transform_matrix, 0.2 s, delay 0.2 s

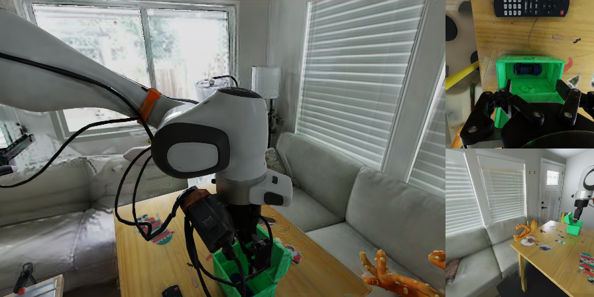R 514 -201 93, 3 2 -100, 1 100 2, 85. Camera 315 -482 480, 46 81 -37, 86 -50 -2
matrix: -1.000 0.006 0.026 0.514 0.006 1.000 0.016 -0.201 -0.026 0.016 -1.000 0.093; gripper: 0.085

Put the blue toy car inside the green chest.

matrix: -1.000 0.010 0.000 0.505 0.010 1.000 -0.006 -0.204 0.000 -0.006 -1.000 0.153
